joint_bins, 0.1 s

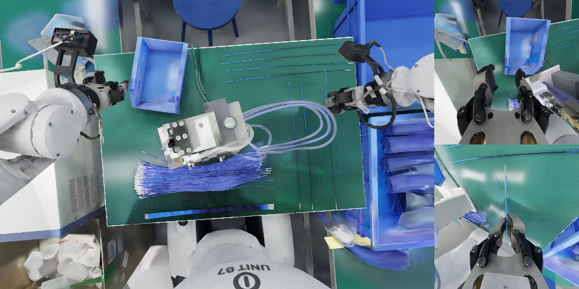R joints -142 37 115 -92 56 -2 47, 396 -270 74, 0 50 -87, 1 -87 -50, 2. L joints 131 38 -121 -113 -39 24 -22, 465 246 163, 46 -17 -87, -18 -98 9, 40. Camera 310 25 750, 0 0 -100, -8 -100 0

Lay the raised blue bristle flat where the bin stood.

123 129 128 130 128 126 125 0 133 131 127 129 128 129 132 86
